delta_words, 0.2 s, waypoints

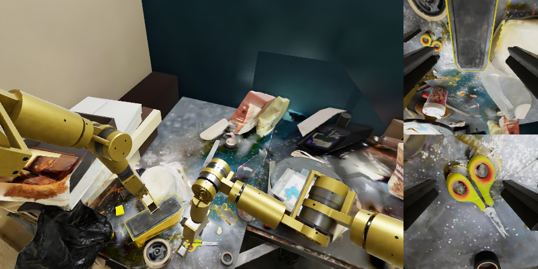R -35 871 378, -11 99 7, 56 0 83, 81. L -166 712 449, 21 97 15, -58 0 81, 89. Camera 879, 0 66 75, 100 0 0

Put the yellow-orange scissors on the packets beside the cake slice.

R down 3 tipaway 0 open 1 L right 0 tipaway 0 open 2
